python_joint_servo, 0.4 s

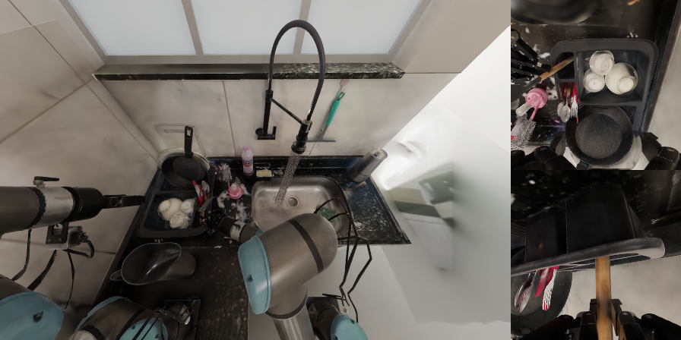R joints 114 -50 127 -246 -49 0, 396 215 171, 40 90 -16, -90 42 13, 19. L joints 73 -126 112 -102 -82 -16, 369 371 424, 46 0 -89, -1 100 0, 88. Camera 176 -30 853, 58 0 -82, -1 -100 0
right.servo_j([1.998, -0.869, 2.224, -4.287, -0.856, -0.003])
right.gripper.move(0.019)
left.servo_j([1.277, -2.206, 1.952, -1.780, -1.432, -0.273])
left.gripper.move(0.088)

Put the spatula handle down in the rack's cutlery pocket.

right.servo_j([1.996, -0.862, 2.224, -4.296, -0.859, 0.001])
right.gripper.move(0.005)
